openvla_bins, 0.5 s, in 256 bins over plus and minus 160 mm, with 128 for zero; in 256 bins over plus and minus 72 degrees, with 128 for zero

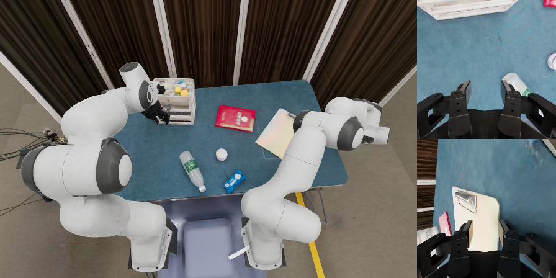R 595 -56 1278, -66 -13 74, 46 70 54, 36. L -224 -83 1088, 18 53 83, 96 9 -27, 42. Camera 1118, -2 -51 -86

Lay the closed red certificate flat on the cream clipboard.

130 111 89 126 131 124 108 128 128 128 128 128 128 126
